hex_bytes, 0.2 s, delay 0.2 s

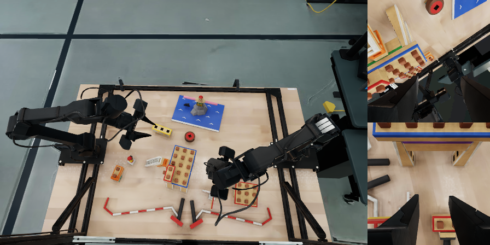R 109 866 183, -46 88 13, 25 -1 97, 27. L -131 779 334, 78 63 -1, 39 -46 80, 42. Camera 1034, 0 91 42, 100 0 0

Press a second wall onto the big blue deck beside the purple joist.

69984A83D7FA8097F501E800800800800800800774
